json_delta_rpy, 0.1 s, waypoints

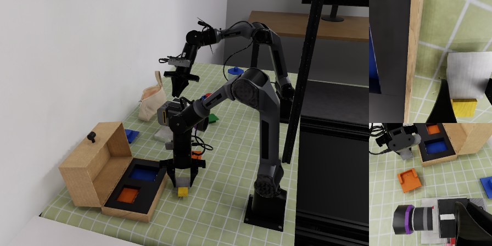R 389 -5 192, 7 69 -72, 99 -16 -6, 7. L 264 288 27, -4 8 -100, -95 -32 1, 46. Camera 0 1059 745, 27 -81 -52, -95 -32 0

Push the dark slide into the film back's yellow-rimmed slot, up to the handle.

{"right": {"position": {"x": 0.7, "y": -3.9, "z": 5.5}, "rotation": {"roll": 7.8, "pitch": 6.5, "yaw": -6.7}, "grip": 0.15}, "left": {"position": {"x": 13.2, "y": -11.3, "z": 36.9}, "rotation": {"roll": -2.5, "pitch": -5.2, "yaw": 5.3}, "grip": 0.00}}
